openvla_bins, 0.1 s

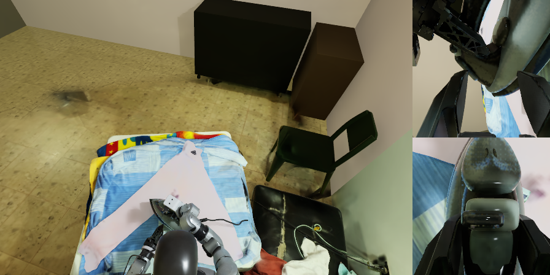R -158 344 981, -57 25 78, 48 -66 57, 38. L -195 404 919, 35 -52 78, -15 79 60, 46. Camera 1107, 3 -63 -78

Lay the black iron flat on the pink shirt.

127 129 131 126 131 125 0 128 128 128 128 128 128 145
